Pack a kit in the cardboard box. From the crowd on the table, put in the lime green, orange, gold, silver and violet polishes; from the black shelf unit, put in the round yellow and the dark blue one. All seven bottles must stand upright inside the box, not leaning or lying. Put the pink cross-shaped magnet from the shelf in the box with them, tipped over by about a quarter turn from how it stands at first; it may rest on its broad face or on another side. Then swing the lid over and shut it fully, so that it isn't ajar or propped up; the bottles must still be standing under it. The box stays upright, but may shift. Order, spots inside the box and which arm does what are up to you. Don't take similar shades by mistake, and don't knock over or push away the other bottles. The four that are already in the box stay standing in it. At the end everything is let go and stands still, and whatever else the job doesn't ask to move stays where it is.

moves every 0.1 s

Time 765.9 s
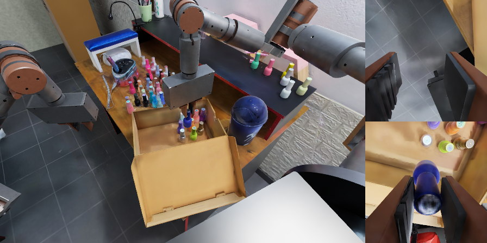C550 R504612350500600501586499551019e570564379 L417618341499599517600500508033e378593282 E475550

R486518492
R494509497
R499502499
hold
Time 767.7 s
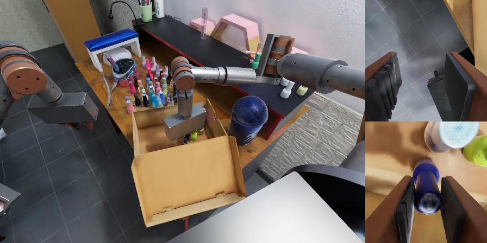C550 R503650350500600501586499551019e574587374 L417618341499599517600500508033e378593282 E475550

R500501500500500500518
R500500500500500500518
R500500500500500500506
hold
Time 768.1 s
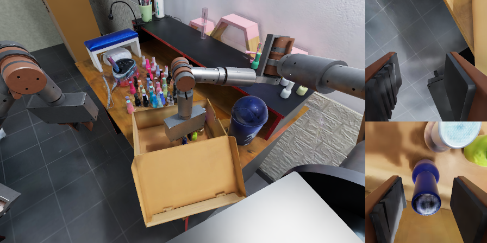C550 R503650349500600501586499551037e574586375 L417618341499599517600500508033e378593282 E475550

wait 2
R500484500
R500468500
R499452501
R499441500
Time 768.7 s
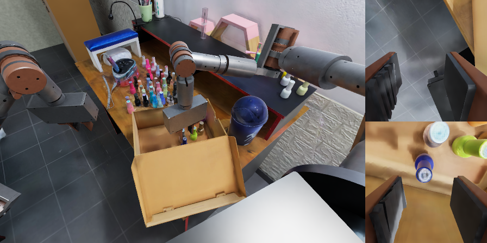C550 R503635349501600500586499551037e572580376 L417618341499599517600500508033e378593282 E475550

R498438501
R498437501e484474502
R509442507e498476503
R520449513500502501500
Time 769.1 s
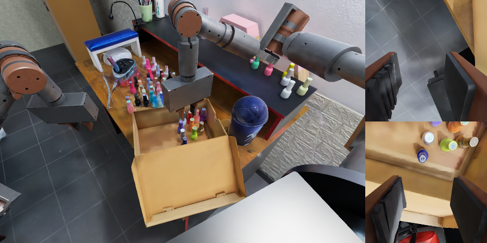C550 R506609351501600500586499551037e571568378 L417618341499599517600500508033e378593282 E475550

R537468524500504500500
R548483531500505501500
R553490533501505500500
R554491533501505500500
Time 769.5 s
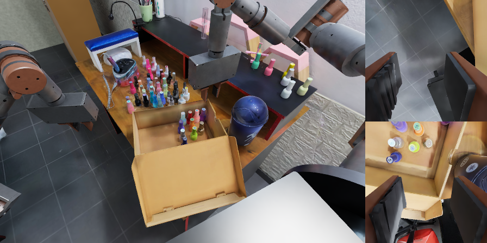C550 R526601364501600501589499545037e591562381 L417618341499599517600500508033e378593282 E475550

R554491533500506500500
R554491533500506500500e563487492
R554491532500505500500e561486487
R555491533500506500500
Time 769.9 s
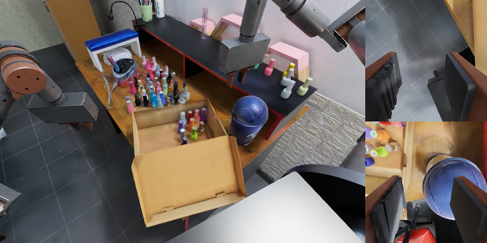C550 R549597378501600500592499539037e617558377 L417618341499599517600500508033e378593282 E475550

R554491532500506500500
R554491532500505500500
R554491532500506500500
R554491531500506500500
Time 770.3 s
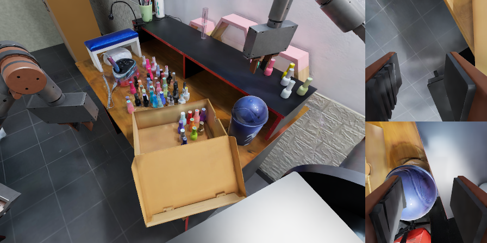C550 R572593392501600500595499532037e636554369 L417618341499599517600500508033e378593282 E475550

R554491531500505500500
R554491531500506500500
R553491531500506500500
R553491531500505500500
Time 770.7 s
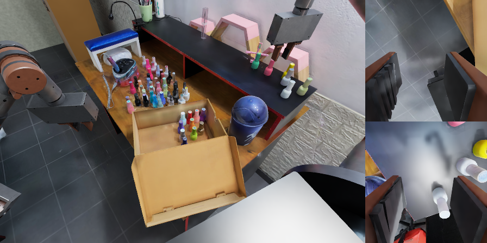C550 R596590406501600500597499525037e646552363 L417618341499599517600500508033e378593282 E475550

R553491531500505500500
R552491531500506500500
R537505522500504501500
R523519513500502501500
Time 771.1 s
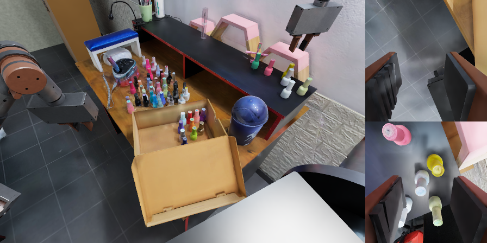C550 R614589418500600501598500519037e650551359 L417618341499599517600500507033e378593282 E475550

R513521506
R504520501
R501511499
R501503499
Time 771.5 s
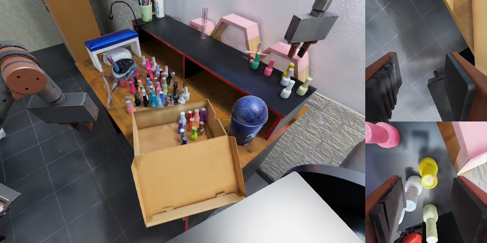C550 R616596419501600500598499519037e652552358 L417618341499599517600500508033e378593282 E475550

hold
hold
R500499499500512500500
R500499498500523500500
R501499498500525500500
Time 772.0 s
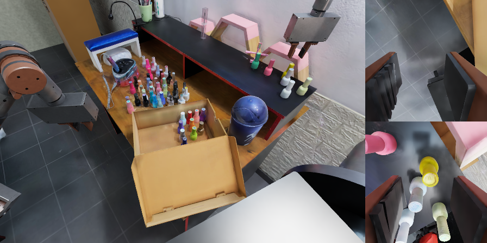C550 R616596418501600500600499496037e652551357 L417618341499599517600500508033e378593282 E475550

R501499499500526500500
R500499499501526500500
R500499498500526500500
R501500499500518500500
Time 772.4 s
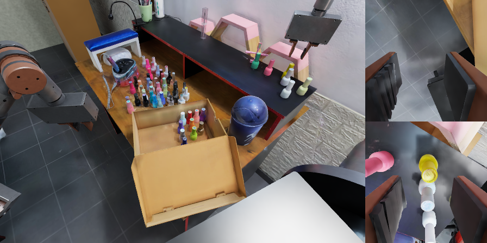C550 R616595418501600500591499458037e653551357 L417618341499599517600500508033e378593282 E475550

R500502500500511500500
R501502499500506500500
hold
hold
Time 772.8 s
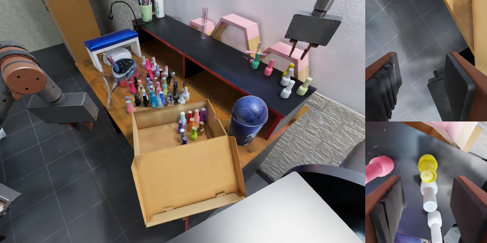C550 R617596417501600500587500451037e653551356 L417618341499599517600500508033e378593282 E475550

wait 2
R500506500
R501513499
R502516499
R502517499
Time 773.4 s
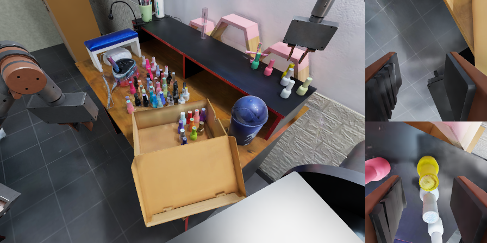C550 R617601417500600501587500451037e655551355 L417618341499599517600500508033e378593282 E475550

R501518499500500500493
R501518499500500500493
R501512499499500500479
R501505500499500500481
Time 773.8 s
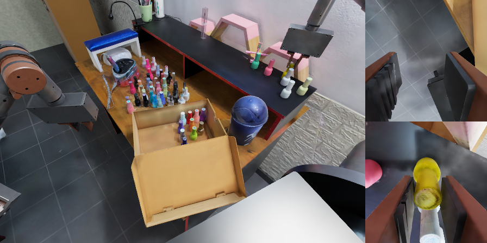C550 R617607417500600500587500451020e656551354 L417618341499599517600500508033e378593282 E475550

R500502500500500500492
R500501500500500500492
R500500500500500499492
hold
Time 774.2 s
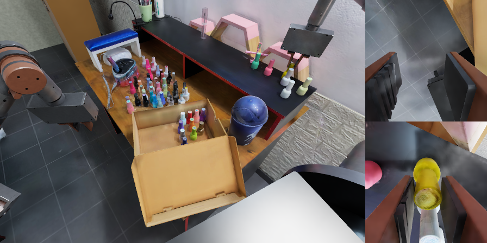C550 R617607417500600501587500451019e656551354 L417618341499599517600500508033e378593282 E475550

hold
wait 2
R500484500
R500468500
R498453501
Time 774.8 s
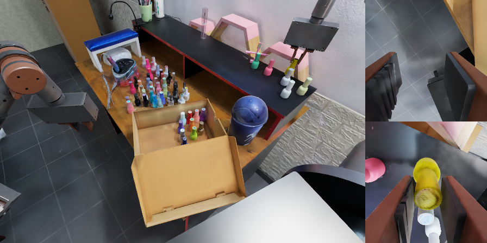C550 R618598417502600499587498450019e654551355 L417618341499599517600500508033e378593282 E475550

R499442501
R483456493501496501490
R466472483501492502490
R457488475501490501490
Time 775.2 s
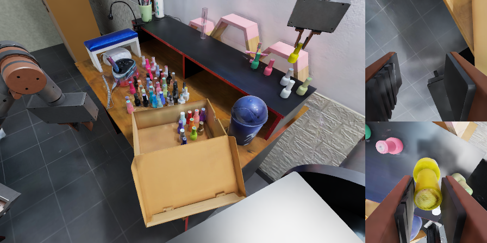C550 R609582411500600500590500457019e648550361 L417618341499599517600500508033e378593282 E475550

R449500470501488500490
R448504468500487499490
R448504468500487499490
R447503468500487500490
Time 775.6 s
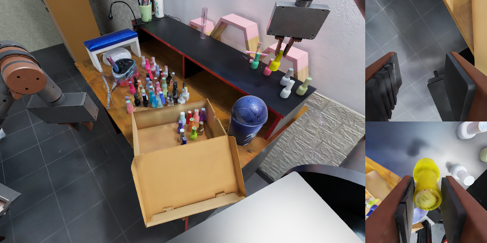C550 R586583397500600500597500475019e641551366 L417618341499599517600500508033e378593282 E475550

R447503468500486500490
R447503468500486500490
R448503467500487500490
R448504467500487500490
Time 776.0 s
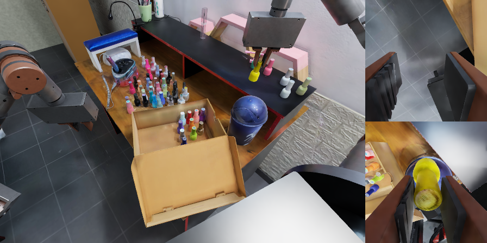C550 R563585383500600500600500494019e626553374 L417618341499599517600500508033e378593282 E475550

R447504468500487500490
R447508468500488500490e454496514
R447512468500488500490e454496511
R452519469501491500490
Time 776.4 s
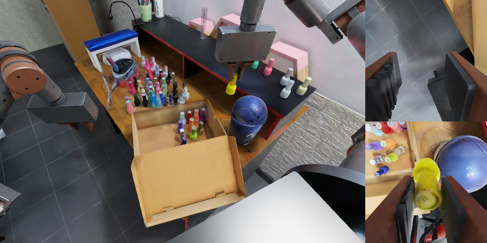C550 R540589369500600500599500511019e606553380 L417618341499599517600500508033e378593282 E475550

R453526470501493500490
R456533472500494499490
R458538473499496500490
R466538477
